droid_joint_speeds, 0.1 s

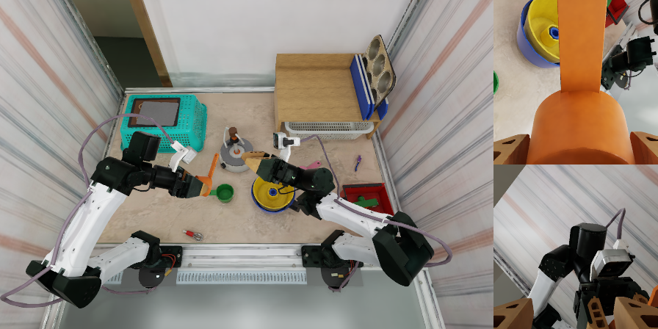R joints 41 65 26 71 -36 71, 180 -24 357, 15 89 42, 67 22 -71, 46. L joints -23 56 65 -67 47 -2, 147 112 268, 5 -81 -59, -59 -50 63, 56. Camera -168 -28 960, 48 1 -88, 0 -100 -1

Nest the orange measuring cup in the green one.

[0.00, 0.00, 0.00, 0.00, 0.00, 0.00, 0.51, -0.29, -0.07, -0.07, 0.61, 0.00, -0.53, 0.44]
